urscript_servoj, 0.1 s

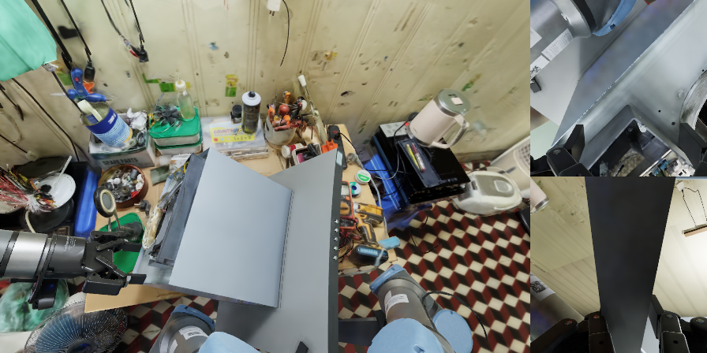R joints 30 -126 -84 -173 66 46, 46 20 319, 76 -53 36, 28 78 56, 38. L joints -36 -71 -105 -145 67 -55, 270 345 364, -9 -81 -58, 84 25 -48, 87. Camera 122 165 979, 46 -16 -87, -17 -98 9
servoj([0.5157, -2.1982, -1.4722, -3.0206, 1.1602, 0.7971]) # right
rq_move(145) # right
servoj([-0.6214, -1.2449, -1.8287, -2.5314, 1.1648, -0.9626]) # left
rq_move(1) # left

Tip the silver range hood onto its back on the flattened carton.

servoj([0.5158, -2.1971, -1.4725, -3.0207, 1.1592, 0.7973]) # right
rq_move(255) # right
servoj([-0.6114, -1.2131, -1.8666, -2.5305, 1.1527, -0.9596]) # left
